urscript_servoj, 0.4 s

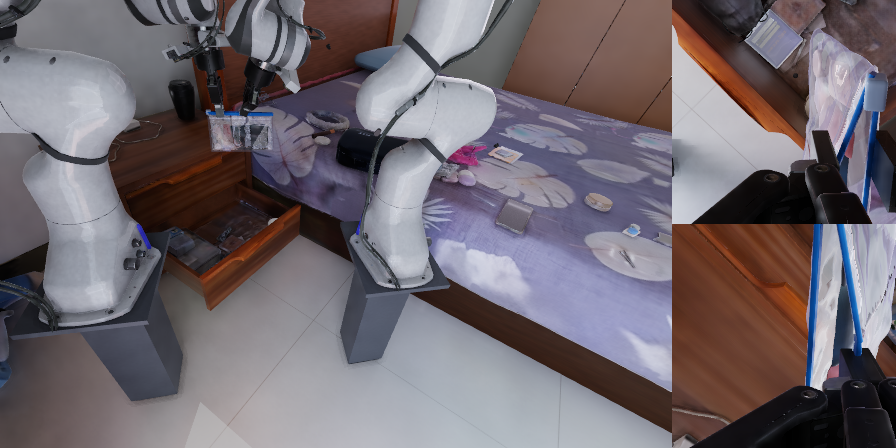R joints -10 3 49 -146 31 171 -85, 434 27 522, 24 35 -91, -97 -1 -26, 2. L joints -3 7 -18 -130 -8 129 73, 450 99 512, -18 -9 -98, 98 -1 -18, 25. Camera -524 7 895, 73 -24 -64, -22 -97 12
servoj([-0.1795, 0.0560, 0.8607, -2.5528, 0.5341, 2.9886, -1.4846]) # right
rq_move(251) # right
servoj([-0.0521, 0.1304, -0.3187, -2.2638, -0.1375, 2.2482, 1.2754]) # left
rq_move(184) # left

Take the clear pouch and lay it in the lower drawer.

rq_move(255) # right
servoj([-0.0560, 0.1323, -0.3108, -2.2617, -0.1393, 2.2473, 1.2702]) # left
rq_move(255) # left
